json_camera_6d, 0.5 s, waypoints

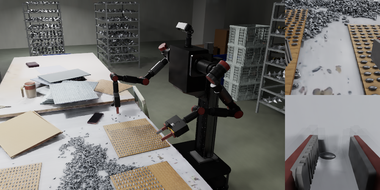R -210 139 2121, 3 93 36, -19 -34 92, 27. L 110 244 1508, -86 50 -14, -35 -35 87, 70. Camera 888, 0 -94 -34
{"right": {"position": [-0.210, 0.139, 2.121], "rotation": [-0.981, 0.099, -0.164, -0.189, -0.344, 0.920], "gripper": 0.027}, "left": {"position": [0.110, 0.244, 1.508], "rotation": [-0.384, -0.795, -0.469, -0.347, -0.347, 0.872], "gripper": 0.070}}

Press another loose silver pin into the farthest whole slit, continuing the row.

{"right": {"position": [-0.203, 0.147, 2.123], "rotation": [-0.980, 0.097, -0.173, -0.196, -0.342, 0.919], "gripper": 0.027}, "left": {"position": [0.111, 0.246, 1.509], "rotation": [-0.385, -0.795, -0.469, -0.347, -0.346, 0.872], "gripper": 0.070}}
